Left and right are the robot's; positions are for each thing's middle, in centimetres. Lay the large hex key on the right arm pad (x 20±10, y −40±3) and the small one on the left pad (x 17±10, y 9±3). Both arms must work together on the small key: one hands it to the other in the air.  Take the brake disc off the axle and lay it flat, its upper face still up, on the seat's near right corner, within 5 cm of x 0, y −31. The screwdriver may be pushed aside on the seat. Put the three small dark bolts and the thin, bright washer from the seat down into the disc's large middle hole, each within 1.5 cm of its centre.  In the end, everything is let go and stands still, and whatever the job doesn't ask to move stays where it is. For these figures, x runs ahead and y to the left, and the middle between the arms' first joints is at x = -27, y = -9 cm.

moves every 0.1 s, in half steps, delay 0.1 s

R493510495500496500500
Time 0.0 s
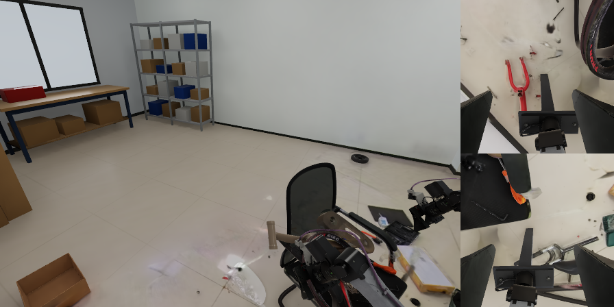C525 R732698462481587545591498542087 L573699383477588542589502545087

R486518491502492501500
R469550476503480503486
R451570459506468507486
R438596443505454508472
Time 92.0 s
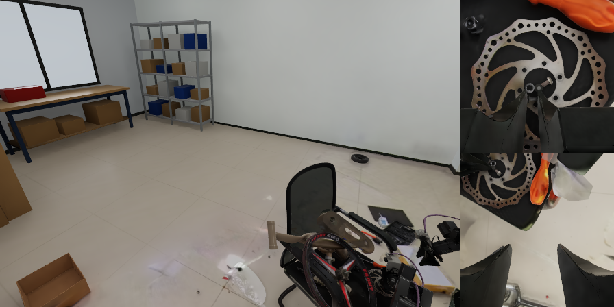C525 R737742451435570530541500591050 L697777443516560579598499481012

L513484505505500498490
L513484505505500498490
L512484507505500498490
L511486506
L510486508
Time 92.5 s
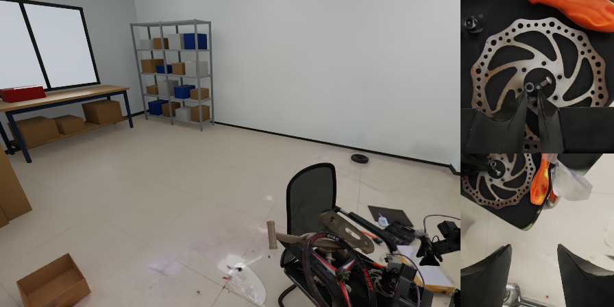C525 R737742451435570530541500591050 L698777443515559579598500481012

L508486507
L508486507
L506486507
L506486507
L504488506
L504490506
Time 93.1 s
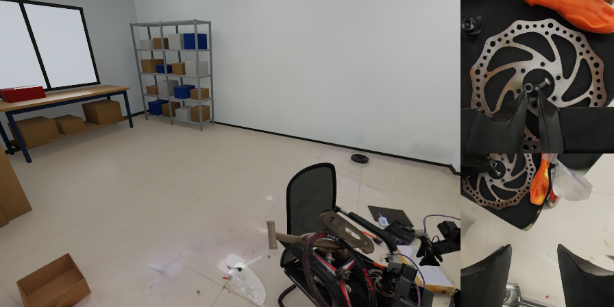C525 R737742451435570530541500591050 L698776443516559580598500481012

L501492503
L501494503
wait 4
L503456514507500492490
L507416528512500485490
L506406530513500483490
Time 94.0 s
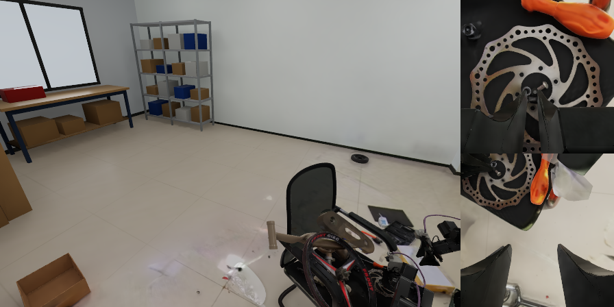C525 R737742451435570530541500591050 L699775444516557580598499481012

L505402525512502485490
L499452519502502494490
L491504518493502502490
L490516522493500502490
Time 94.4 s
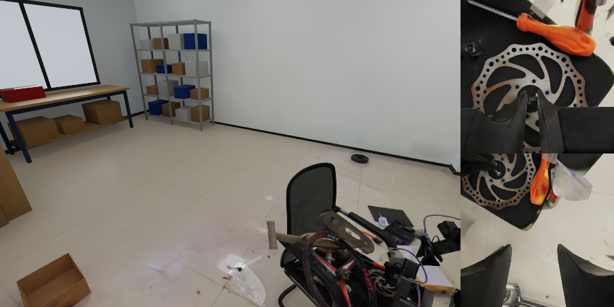C525 R737742451435570530541500591050 L701768447519554582598496480012

L490524526
L490530520495500502490
L494524517496500499490
L488518515499498502490
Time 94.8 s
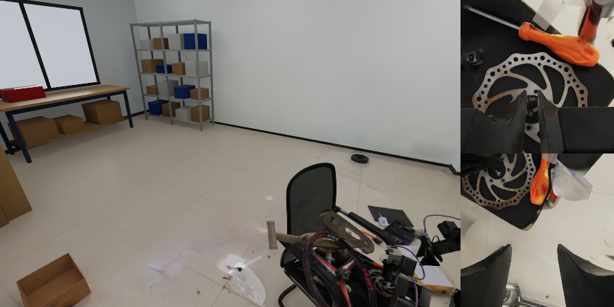C525 R737742451435570530541500591050 L702770450518555581598496481012

L482516515501494503490
L482510515501494503490
L479508516502494501490
L486522497497498503490
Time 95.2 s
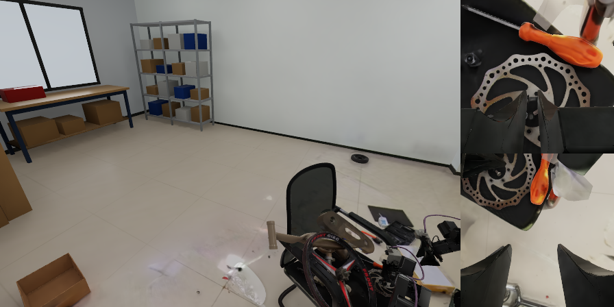C525 R737742451435570530541500591050 L702771451518555582598497481012

L494538476493502508490
L492540476491502507490
L485538482493500508490
L485538482493500508490
L485538482491500507490
L485538482491500507490
L485538482491500507490
L487536482493500506490
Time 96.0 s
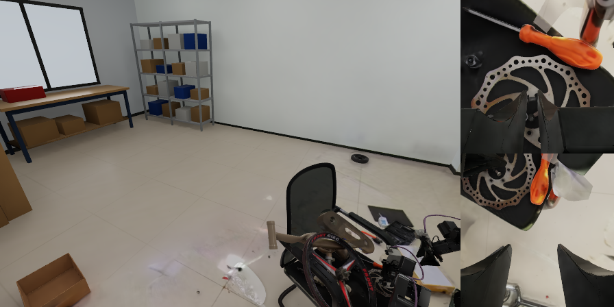C525 R737742451435570530541500591050 L701771451517555582598497481012

L490528488494500504490
L496514494
hold
hold
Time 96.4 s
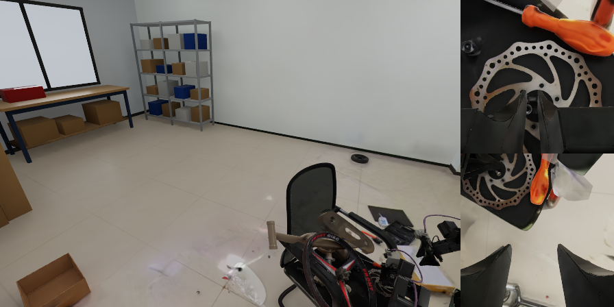C525 R737742451435570530541500591050 L700775449516558580598499481012

hold
L500498500500498500514
L500498500500498500511
L500496500500500500509
L502496501
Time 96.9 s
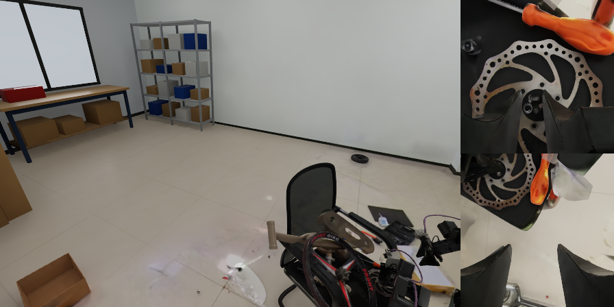C525 R737742451435570530541500591050 L700775449516558580598499481023

L502496501
L502496501
L510450512509500493500
L520406522516500485500
L515382523518496485500
L510360525519492484500
L498368512516490487500
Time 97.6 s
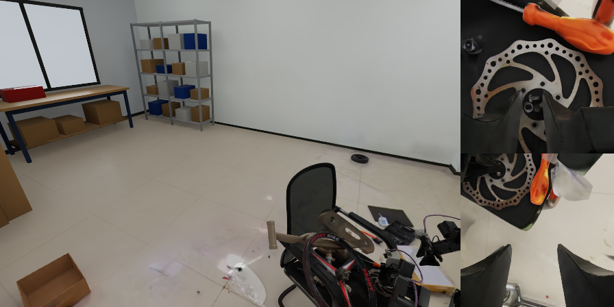C525 R737742451435570530541500591050 L699775449515558580598500481023

L490388498512492490500
L478378473510494491500
L464372446507496492500
L460362434507498492518
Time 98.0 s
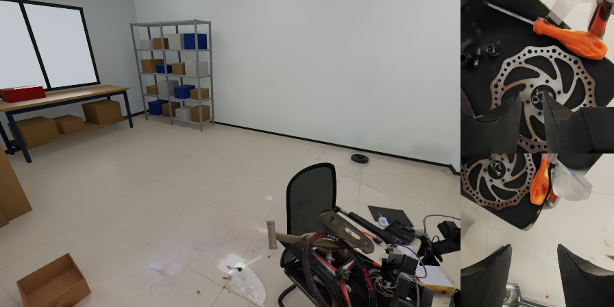C525 R737742451435570530541500591050 L696764446513557581599500484023

L462352435510498491518
L467370445510498491510
L470394455508498490500
L476426468505498493500
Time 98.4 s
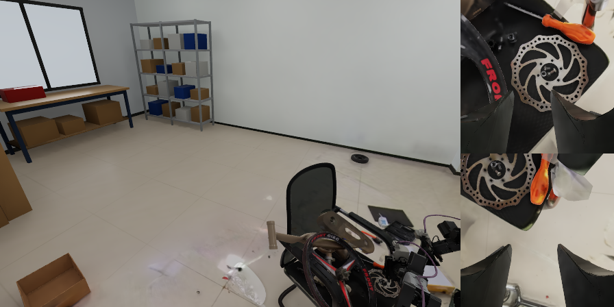C525 R737742451435570530541500591050 L691746436514556582599499484040

L480446473504498495500
L488454481505498493500
L489458483505498493500
L491456490507498494500
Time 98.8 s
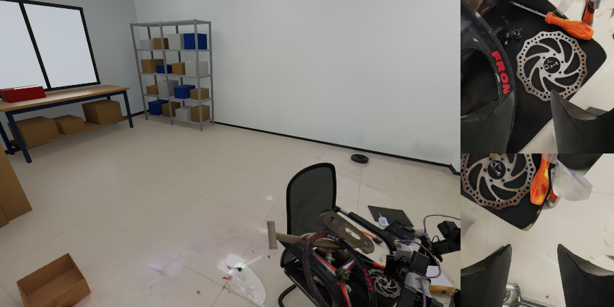C525 R737742451435570530541500591050 L688741432514556581599499484040

L492458493507496492500
L500486496501502496500
L508516495496508500500
L508516495497508501500
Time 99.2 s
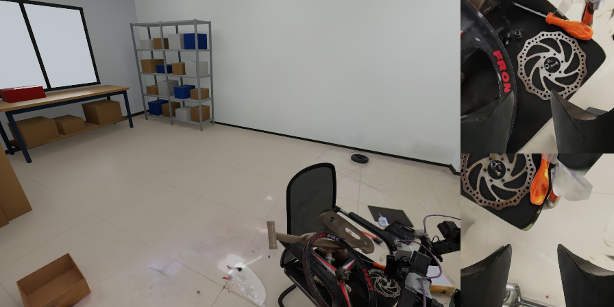C525 R737742451435570530541500591050 L688740432513556582599499484040

L508514496497508501500
L506512496497506501500
L508510496497506501500
L507508498
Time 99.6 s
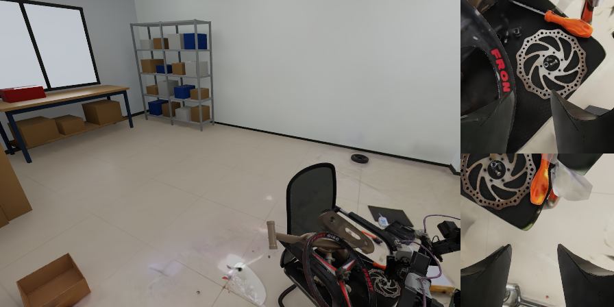C525 R737742451435570530541500591050 L688741431514557581599499483040

L507508498
L505504498
hold
hold
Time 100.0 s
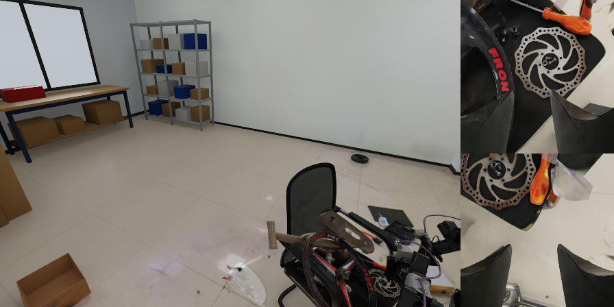C525 R737742451435570530541500591050 L689742431515558580598500481040

hold
hold
hold
hold
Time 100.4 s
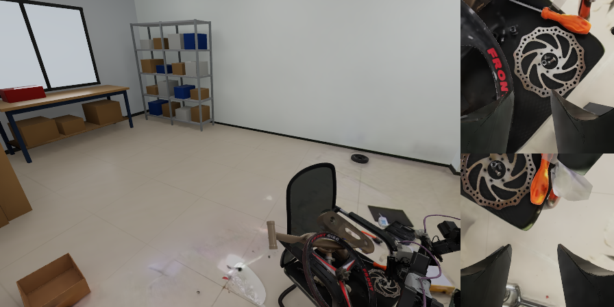C525 R737742451435570530541500591050 L689742431516558580598500481040

hold
hold
hold
hold
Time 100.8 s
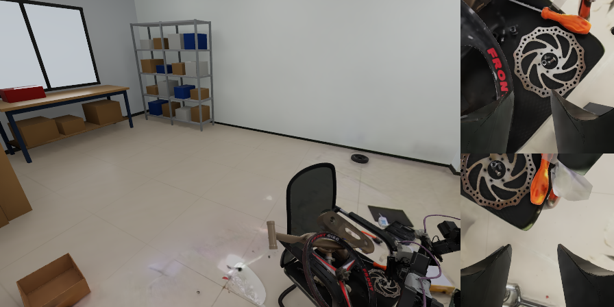C525 R737742451435570530541500591050 L689742431516558580598500481040

hold
hold
hold
hold
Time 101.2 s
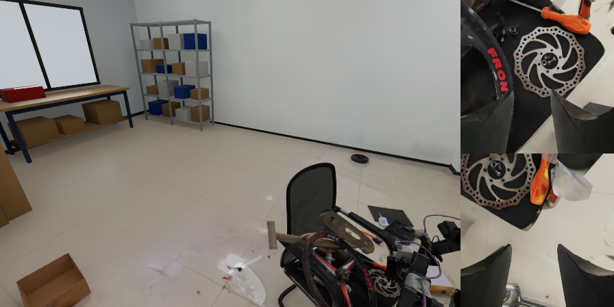C525 R737742451435570530541500591050 L689742431516558580598500481040

hold
